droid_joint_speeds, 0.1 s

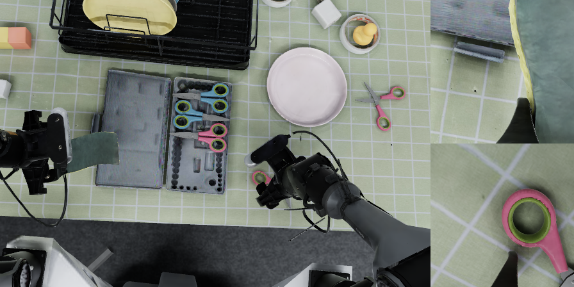R joints 29 99 -35 -5 29 -6, 209 -195 13, -1 0 -100, 62 -79 -1, 73. L joints 8 82 -34 -32 48 105, 218 244 92, 7 -36 -93, -98 -20 1, 53. Camera 144 17 864, 16 -7 -98, 8 -99 9

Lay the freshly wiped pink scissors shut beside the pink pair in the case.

[0.00, 0.00, 0.00, 0.00, 0.00, 0.00, 0.32, 0.00, 0.00, 0.00, 0.00, 0.00, 0.00, 0.87]
